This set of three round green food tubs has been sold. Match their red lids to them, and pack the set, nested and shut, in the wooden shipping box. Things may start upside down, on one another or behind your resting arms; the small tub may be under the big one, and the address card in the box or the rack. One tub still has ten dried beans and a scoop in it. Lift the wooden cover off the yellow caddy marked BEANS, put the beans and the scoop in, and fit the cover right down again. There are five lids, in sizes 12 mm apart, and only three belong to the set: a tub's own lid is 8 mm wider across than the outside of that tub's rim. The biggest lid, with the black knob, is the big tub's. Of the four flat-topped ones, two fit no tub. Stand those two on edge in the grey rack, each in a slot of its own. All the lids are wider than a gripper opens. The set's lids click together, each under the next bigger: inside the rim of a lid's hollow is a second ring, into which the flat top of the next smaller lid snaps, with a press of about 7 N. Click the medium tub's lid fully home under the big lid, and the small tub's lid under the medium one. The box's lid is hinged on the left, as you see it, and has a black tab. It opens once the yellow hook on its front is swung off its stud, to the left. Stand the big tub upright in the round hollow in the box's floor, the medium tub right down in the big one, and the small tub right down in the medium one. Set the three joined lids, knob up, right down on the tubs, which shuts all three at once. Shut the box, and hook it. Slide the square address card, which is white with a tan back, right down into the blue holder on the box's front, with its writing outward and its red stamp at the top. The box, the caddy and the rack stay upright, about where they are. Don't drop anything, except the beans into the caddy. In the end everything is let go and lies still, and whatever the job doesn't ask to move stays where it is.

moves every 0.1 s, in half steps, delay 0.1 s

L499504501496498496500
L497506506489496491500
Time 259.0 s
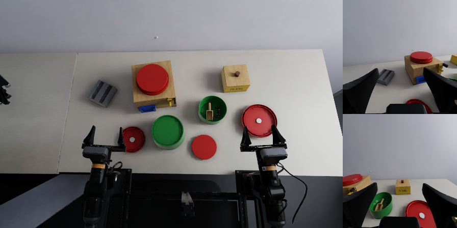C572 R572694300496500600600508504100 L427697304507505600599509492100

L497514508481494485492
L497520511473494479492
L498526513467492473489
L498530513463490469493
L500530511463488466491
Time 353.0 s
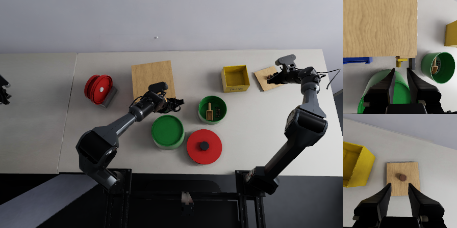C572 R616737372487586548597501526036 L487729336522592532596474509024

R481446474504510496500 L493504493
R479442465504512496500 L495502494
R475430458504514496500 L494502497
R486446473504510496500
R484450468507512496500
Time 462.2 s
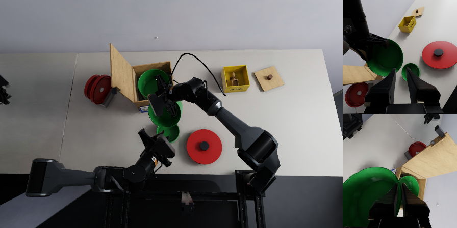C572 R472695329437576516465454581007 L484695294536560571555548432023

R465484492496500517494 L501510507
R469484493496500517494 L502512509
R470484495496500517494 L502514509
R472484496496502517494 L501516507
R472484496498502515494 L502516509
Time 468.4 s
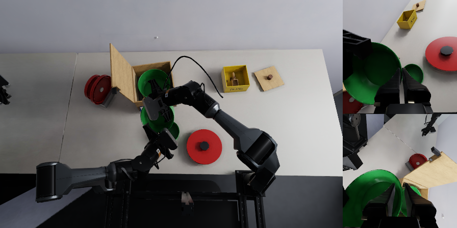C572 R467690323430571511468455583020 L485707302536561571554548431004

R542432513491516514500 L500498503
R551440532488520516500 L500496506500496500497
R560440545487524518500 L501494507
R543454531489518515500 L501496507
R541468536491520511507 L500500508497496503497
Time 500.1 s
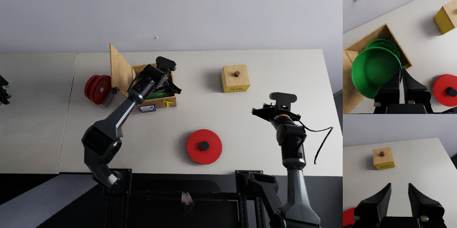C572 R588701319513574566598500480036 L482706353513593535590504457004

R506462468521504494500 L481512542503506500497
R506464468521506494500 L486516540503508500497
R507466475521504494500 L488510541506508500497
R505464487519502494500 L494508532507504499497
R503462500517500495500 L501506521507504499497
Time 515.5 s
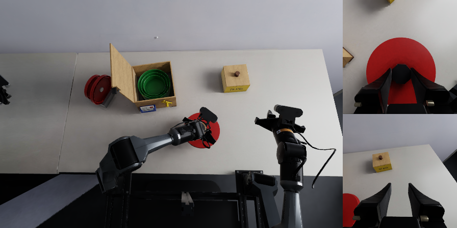C572 R590697313518566573597499476036 L522731313525592530577500436041

L475380599509486481490
L464382596511486482490
L455384596512486484490
L451402583510488488490
L450418573507490490490
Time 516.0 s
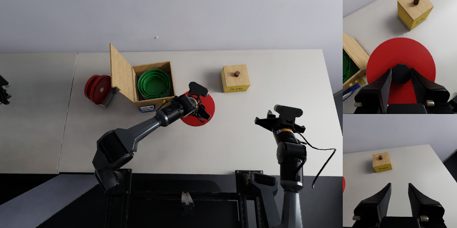C572 R590697313518566573597499476036 L514714334528588538583497445041

L452428563507492493490
L469442540507496493490
L463452540506494495490
L451456545504492496490
L444456552504492499490
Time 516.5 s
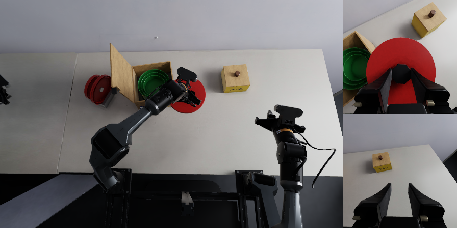C572 R590697313518566573597499476036 L505710344525588540586499449041

L456460541506494497490
L455466539504494499490
L447474540503494500490
L440474544501494501490
L455478536
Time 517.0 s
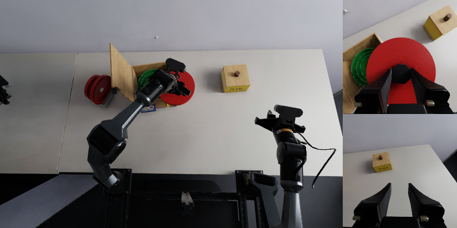C572 R590697313518566573597499476036 L493708353519589541589502454041

L450480535501494501490
L443480536501494501490
L436480540500492503490
L452478531
L452482531499496499490
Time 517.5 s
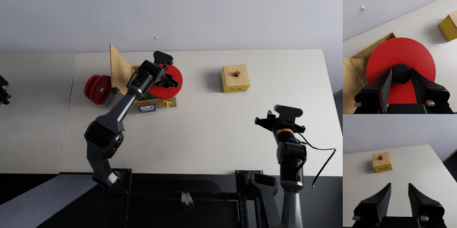C572 R590697313518566573597499476036 L479708361512591540592505461041

L449486530497496497490
L454488529497498497490
L455488528497496497490
L472484517
L490492509500500494490
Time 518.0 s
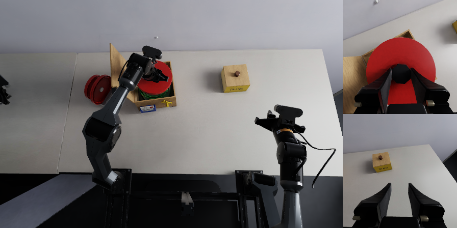C572 R590697313518566573597499476036 L468710367509593536593505464041

L500498506499502493490
L504502504499502493490
L507502505499502493490
L504498504502502493490
L503498506502502493490
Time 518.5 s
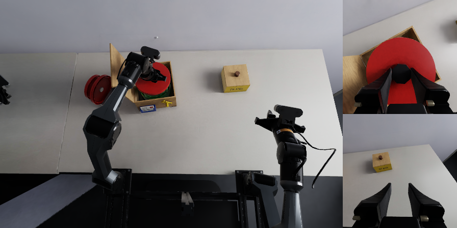C572 R590697313518566573597499476036 L468713367510594533593503463041

L504498507502502493490
L505498509503502494490
L507492507505500493490
L507486507506500495490
L505482506507500493490
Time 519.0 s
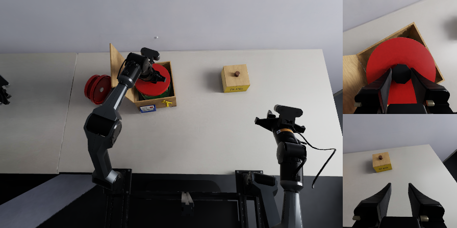C572 R590697313518566573597499476036 L467716367511595530593501462041

L505482506506500495490
L505480506506500495490
L505478506507500493490
L505480506506500495490
L504482504504500496490
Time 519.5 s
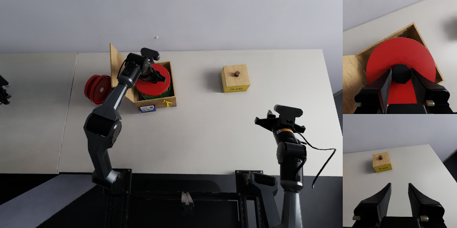C572 R590697313518566573597499476036 L468716368512594531593500463041

L503484500
L501488501
L501492501
L501496501
hold
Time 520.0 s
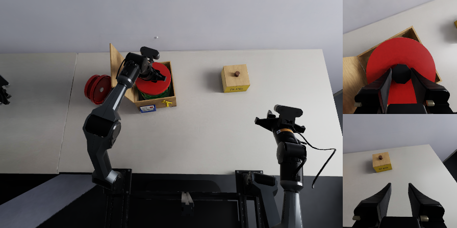C572 R590697313518566573597499476036 L468715368513594532593500463041

hold
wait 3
L499514499
L496528498500500500490
L496540498
L496542501
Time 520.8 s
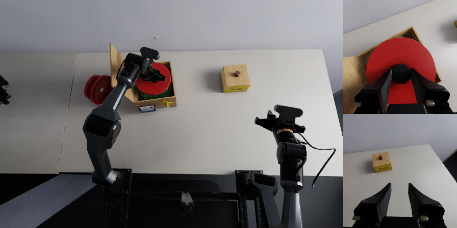C572 R590697313518566573597499476036 L468716368513594532593500463041

L498534504
L501530504
L500530503
L499532501
L500532500
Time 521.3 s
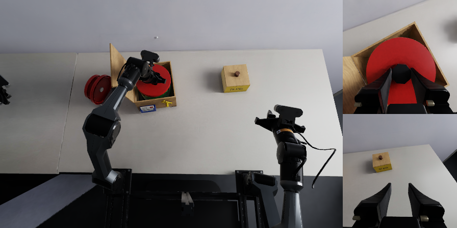C572 R590697313518566573597499476036 L468721368514593534593500463041

L500534500
L500532500
L500526500
L500522500
L500520500
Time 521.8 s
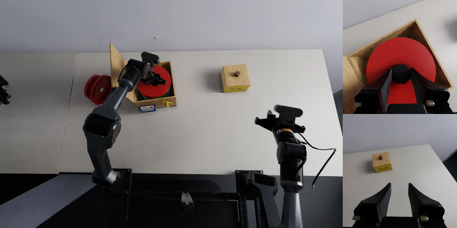C572 R590697313518566573597499476036 L468723368514593534593500463041

L500518500
L500518500
L499516499
L499510499
L500504500
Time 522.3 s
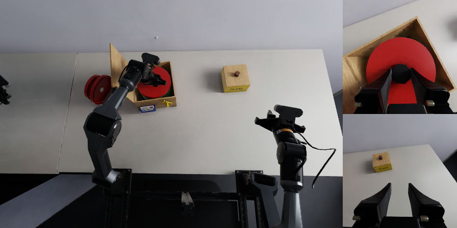C572 R590697313518566573597499476036 L468726368514593533593500463041

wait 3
L500502500
L500504500
L500506500
L499508499
L499508499
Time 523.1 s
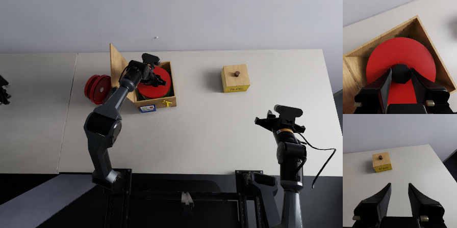C572 R590697313518566573597499476036 L468726368514593533593500463041

L499510499
L499510499
L500510500
L500510500
L500508500
